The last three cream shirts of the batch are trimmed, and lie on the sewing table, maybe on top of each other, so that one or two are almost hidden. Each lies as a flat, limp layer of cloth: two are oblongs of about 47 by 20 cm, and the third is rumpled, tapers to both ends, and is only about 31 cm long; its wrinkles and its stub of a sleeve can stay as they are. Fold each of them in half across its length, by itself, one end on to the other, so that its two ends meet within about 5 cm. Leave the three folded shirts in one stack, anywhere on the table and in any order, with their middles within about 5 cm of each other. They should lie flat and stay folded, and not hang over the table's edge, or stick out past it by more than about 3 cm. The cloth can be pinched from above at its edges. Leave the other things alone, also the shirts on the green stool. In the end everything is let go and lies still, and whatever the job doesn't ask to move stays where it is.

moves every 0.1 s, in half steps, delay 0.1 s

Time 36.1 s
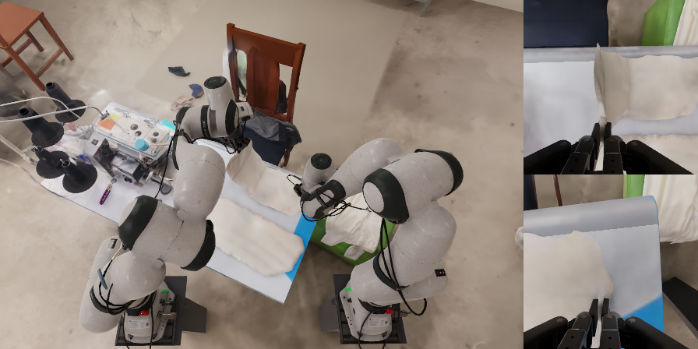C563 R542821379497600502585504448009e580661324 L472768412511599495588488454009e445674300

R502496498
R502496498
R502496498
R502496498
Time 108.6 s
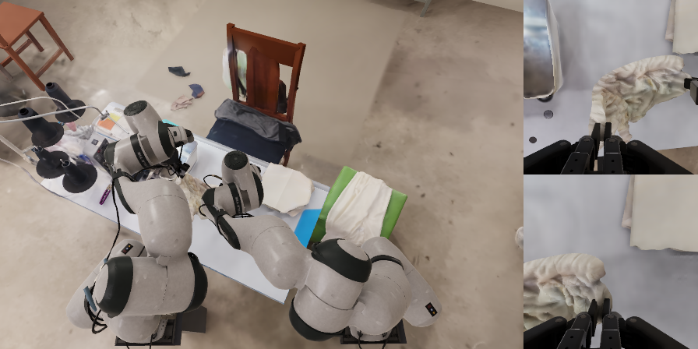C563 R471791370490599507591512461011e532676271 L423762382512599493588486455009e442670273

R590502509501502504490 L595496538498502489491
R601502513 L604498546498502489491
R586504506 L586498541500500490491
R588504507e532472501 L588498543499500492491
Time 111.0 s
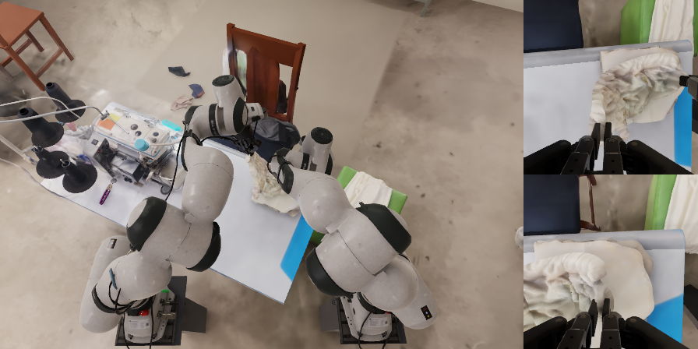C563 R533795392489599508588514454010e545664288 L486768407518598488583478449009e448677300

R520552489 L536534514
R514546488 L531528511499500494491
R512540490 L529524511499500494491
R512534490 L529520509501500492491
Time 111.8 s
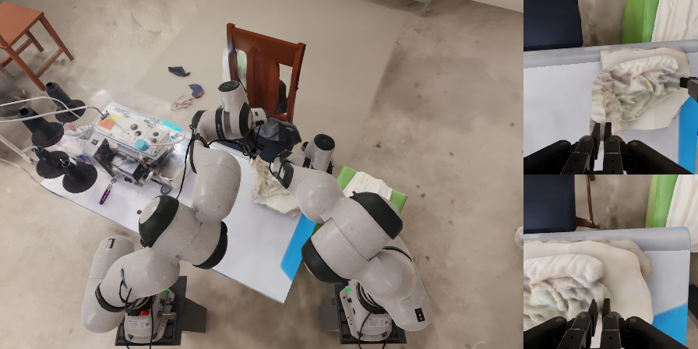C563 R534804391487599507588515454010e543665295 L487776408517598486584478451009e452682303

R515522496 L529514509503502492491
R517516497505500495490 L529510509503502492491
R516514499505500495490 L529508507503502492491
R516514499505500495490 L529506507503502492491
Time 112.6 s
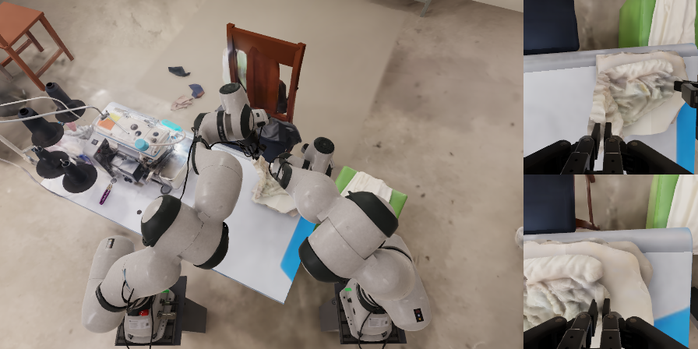C563 R535806391487599508588515454010e542667295 L490777409520597487583476450009e452683303

R507502495 L503502505
R503500496
R499498496
R496498497
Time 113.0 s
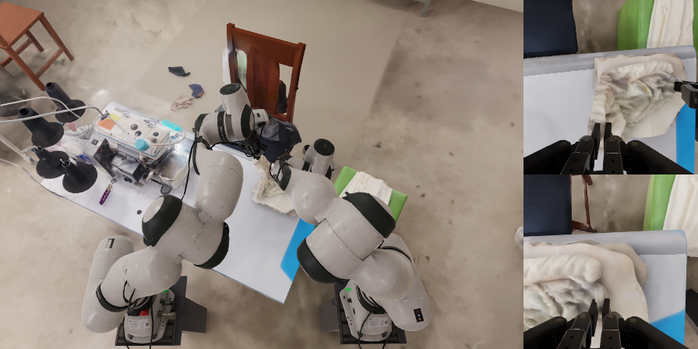C563 R536807391489599509588514454010e541667295 L491778409521597488583476450009e452684304

R496496497
R496496497
R496496497
R496496497
R496496497
R496496497
R496496497
R496496497
R496498497
R496498497
R496498497
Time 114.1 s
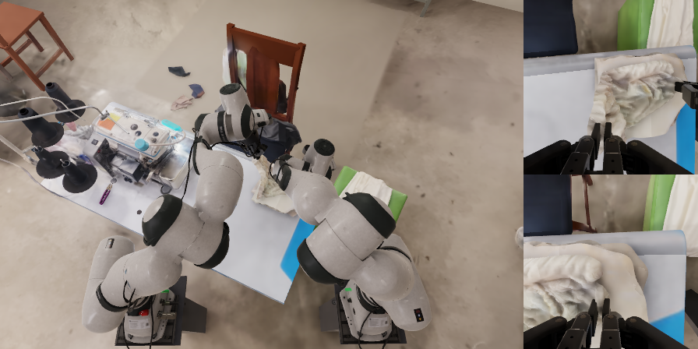C563 R536807391489599509588514454010e541667295 L491778409521597488583476450009e452684304

R496498497
R496500497
hold
hold
hold
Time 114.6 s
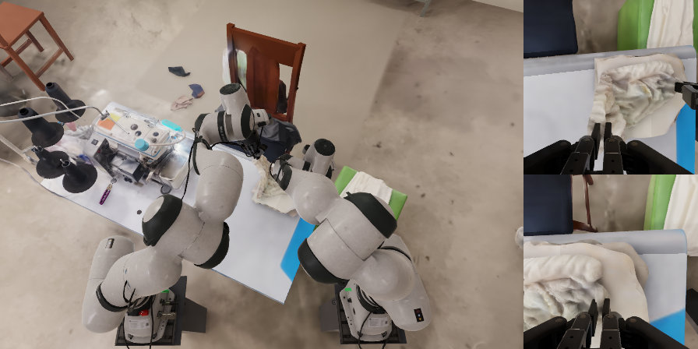C563 R536807391488599509588515454010e541667295 L491778409521597488583476450009e452684304

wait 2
R500502498498498500528
R500502498498498500528
R500502498498500500528
R500502498498500500518
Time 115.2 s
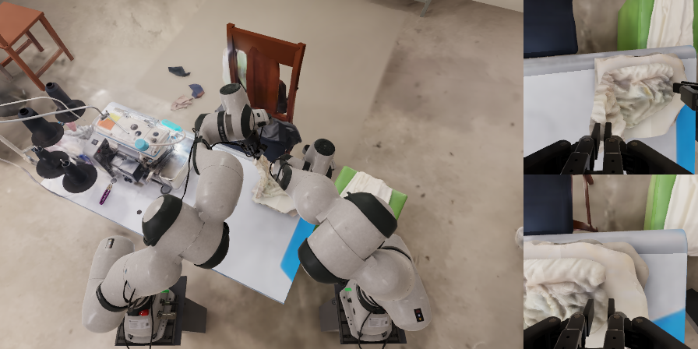C563 R536807391488599509588514454025e541667295 L491778409521597488583476450009e452684304

R500502498498500502509
hold
hold
hold
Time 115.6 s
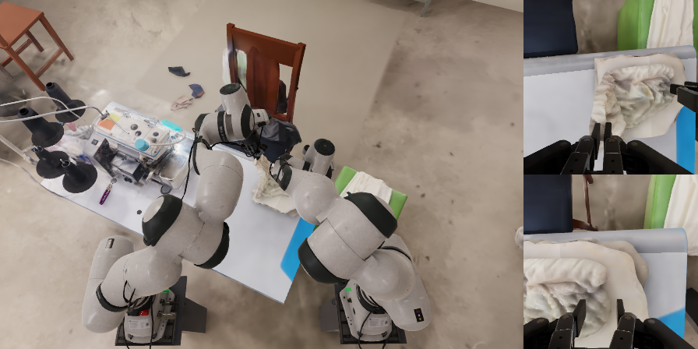C563 R536807390488599508588514454039e541667295 L491778409521597488583476450009e452684304

hold
hold
hold
hold
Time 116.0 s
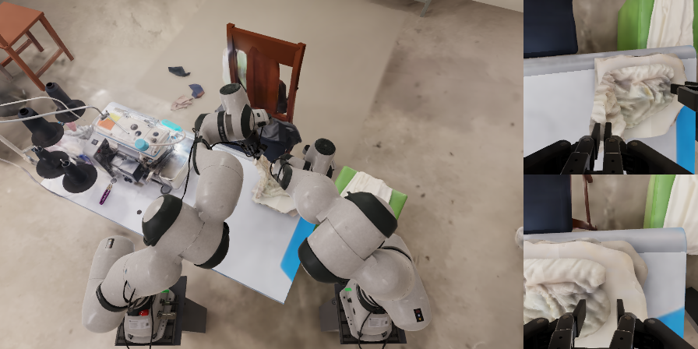C563 R536807390488599508588514454039e541667295 L491778409521597488583476450009e453684304

L525488486499498504491
R496500501 L551478476501494506491
L556476471501494506491
R511474496 L563480464503492509491
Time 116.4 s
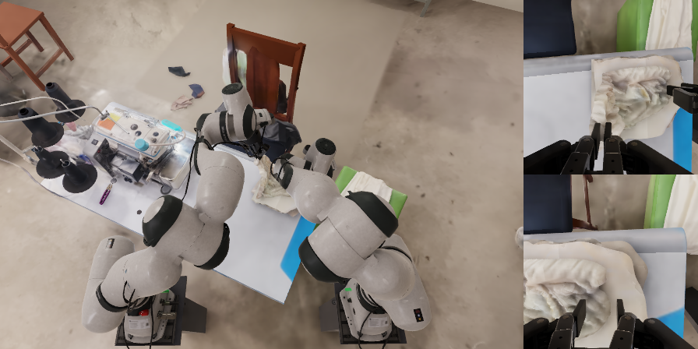C563 R536807390488599508588515454039e542666295 L494777408521597488583476450009e453684303

R526448490 L561488466502492511491
R537424484 L556492469504490513491
R552428468500502500509 L559504473505488517491
R563444454498502500509 L561516478507488519491
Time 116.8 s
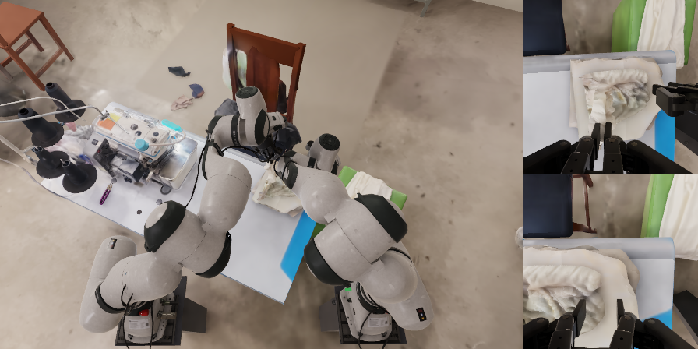C563 R540800392489599509589514456040e545664292 L505774402520597489585477453009e454684299

R572460447496502499507 L560524480509486520491
R582474449497502495510 L558540481509486520491
R587480452497500493510 L558550483509486520491
R592484457497500491510 L557556487509486518491
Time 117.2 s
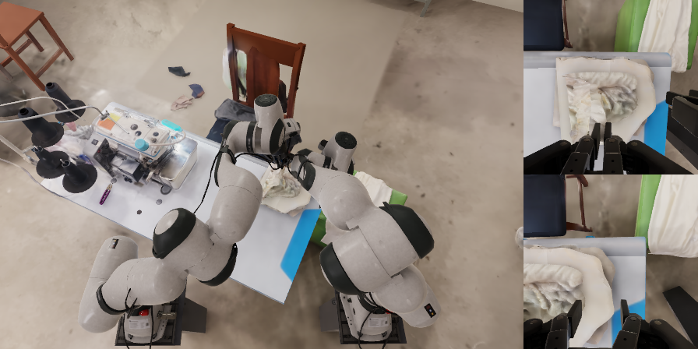C563 R551794386488599507588514455052e553659286 L515777397515598491589482458009e458689295

R596484459500498490513 L556560491511486518491
R600480460500498490511 L556560493511486516491
R602478460502498488509 L558560492512488514491
R602476460502498488510 L558560493512488514491
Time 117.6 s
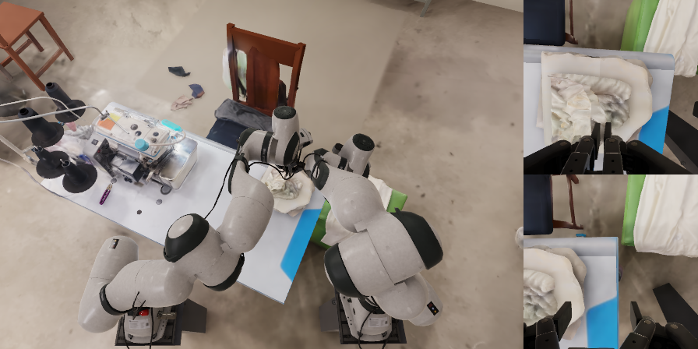C563 R564793381489599504589512455069e554658283 L523786393509599493592490463009e462696294

R602474460502498486510 L558562493510488512491
R600474460502496486510 L556564495510488512491
R600472460502496486512 L549556498509490508491
R598472460502496488511 L542550503509492506491
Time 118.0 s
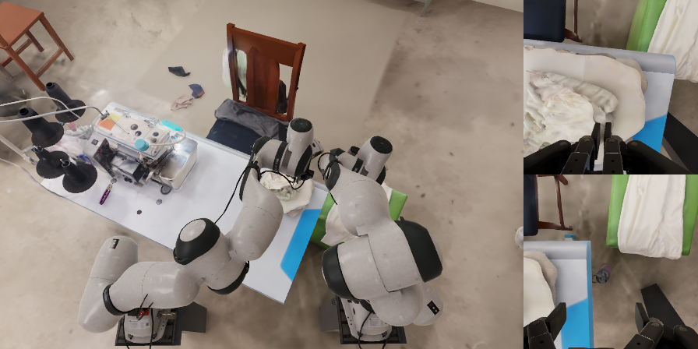C563 R578791376492600503590509456080e553659281 L531794390503600496594496467009e465703293

R598472462502498488509 L539542507508494503491
R572476471502498490500 L542544505506494503491
R546480481501500492500 L546550504506494501491
R524484490501500492500 L537538506506494501491
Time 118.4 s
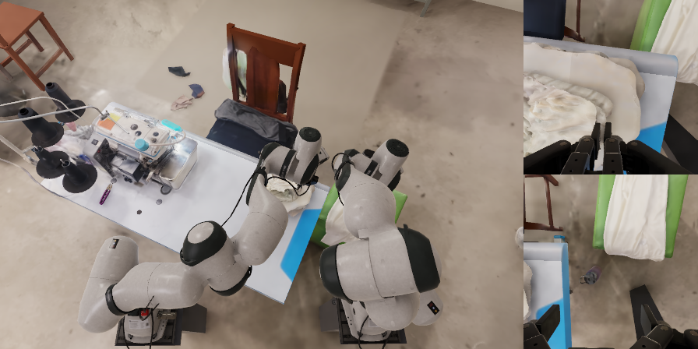C563 R590789372494600503590506457090e552659279 L535801388500600498595499469009e467708293

R513486492503500494500 L529526511506496499491
R511486494503500494500 L522512512504496499529
R511486494503500494500 L518502513504498499529
R509486495503500494500 L516498513505498497528
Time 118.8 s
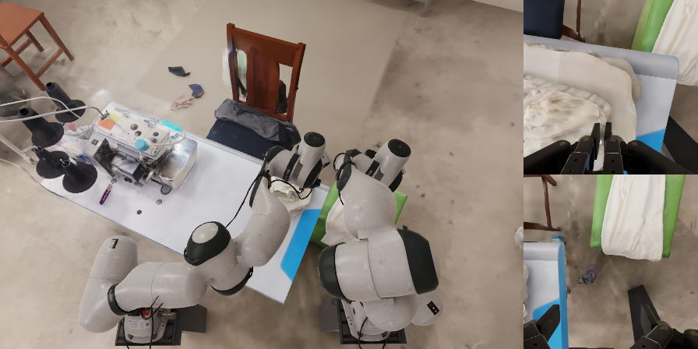C563 R591789371495600502590506458090e551660278 L537805387499600498595501470015e468712294

R507490495 L514500511502498498518
R501494496 L511502510502498498508
R496498497 L507504507
R496502499 L503504505
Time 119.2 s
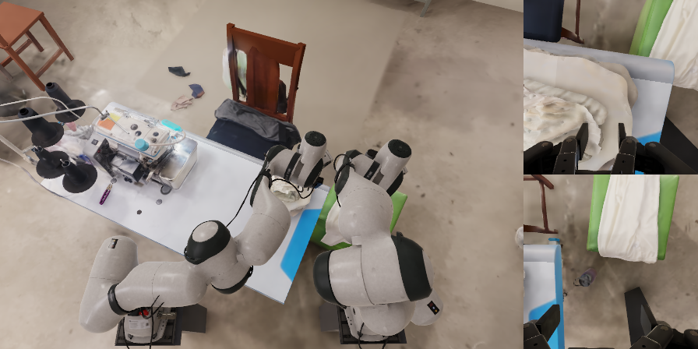C563 R593787371498600503591503458090e549661276 L538805389499600499596500471038e468712295

R496502501
R495502503
R497502504
R495502503
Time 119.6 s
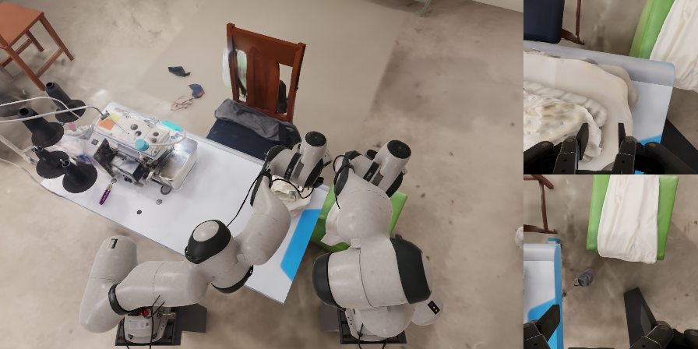C563 R593787370498600504591503458090e549662275 L539805389500600500596500471038e468713296

R495504503
R495504503 L498468498
R495504503 L496438499
R495502503 L483416503500500500511
R497502504 L465404500498500502511
R499500506 L444408497495500503529
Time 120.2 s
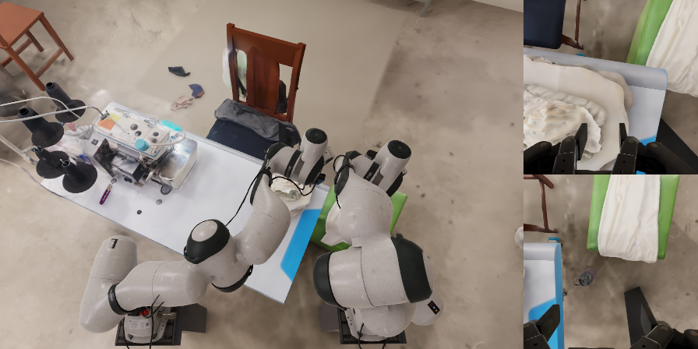C563 R592787370497600503591504458090e549661275 L540800392502600502596499471045e468711296

R499500506 L428422492495500505520
R501498506 L425438487493502507519
R501498506 L426452482493504507529
R501498506 L433462479493504507520
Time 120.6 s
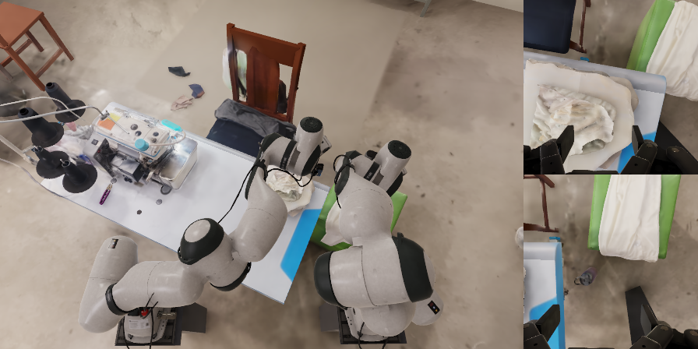C563 R592788370497600503591504458090e549661275 L536789395503600503596498473070e466706295

R501498504 L439468478493504507519
L443472476493506507509
L447474475493506507500
Re487506504 L449476475493506507500
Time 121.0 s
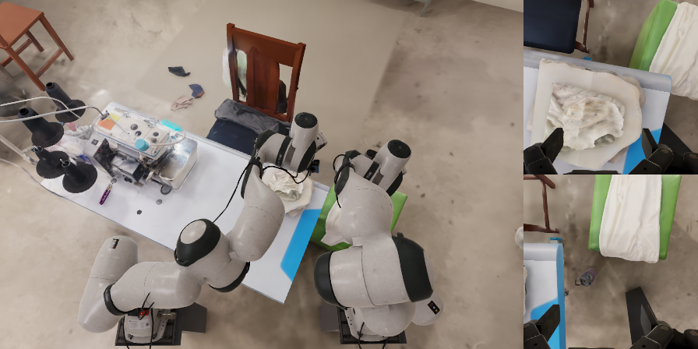C563 R592787371497600504591504458090e549661275 L531785396503600503596498473089e465703294

Re487508504 L449476475493506507500
L451476476493506507500
R504500499 L454478474493504507500
R504500499 L458482473493504507500
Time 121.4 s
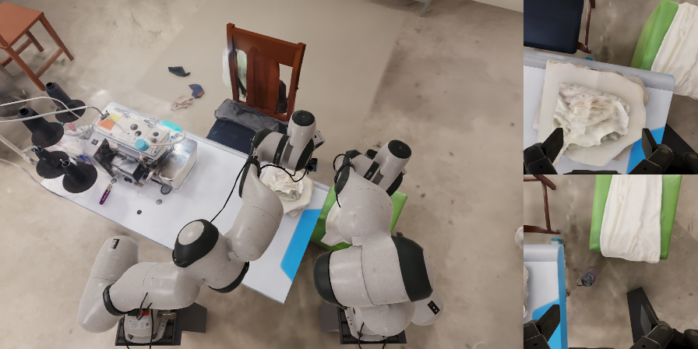C563 R592788371496600504590505457090e549661276 L529783396502600503596499473089e465701293

R504498499 L462486473493504507500
R502498498 L464488474493506507500
R503498496 L466490474493506507500
R501498496 L471490477493504505500
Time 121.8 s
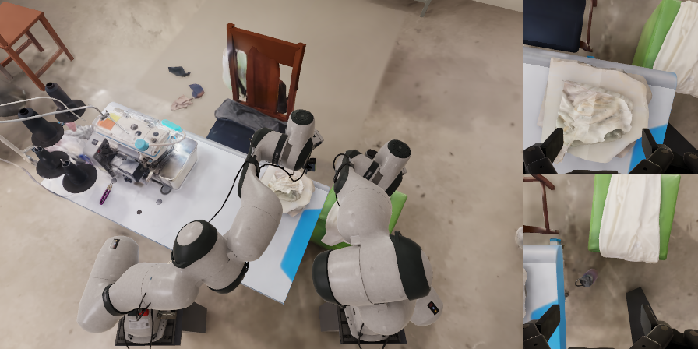C563 R592788371497600504590504457090e548662276 L527782396501600502596500473089e464700292

R501498496 L481492483
R499500496 L489494490
R499500496 L496498497
hold
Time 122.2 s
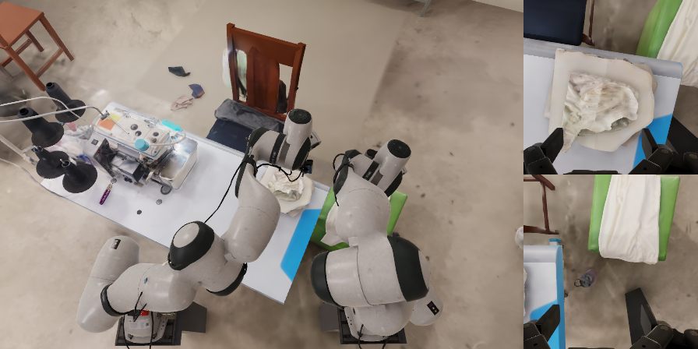C563 R592787371497600504591504458090e548662276 L524781393500600499596500471089e463698291

L503504505
L503504505
L503504505
L503504505
L503504505
L503504505
L503504505
L503504505
L503502505
L503502505
L503502505
